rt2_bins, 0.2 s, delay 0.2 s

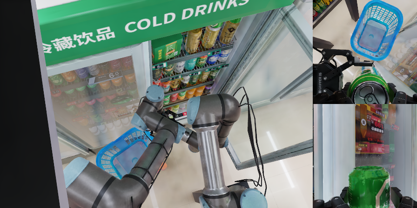R 533 -39 15, 74 67 -1, -67 74 0, 74. L 529 -42 55, 0 0 -100, 74 67 0, 67. Camera 160 63 1302, 32 -10 -94, -28 -96 0

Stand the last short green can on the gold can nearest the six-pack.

0 127 128 126 128 130 128 123 128 128 128 128 128 128 16
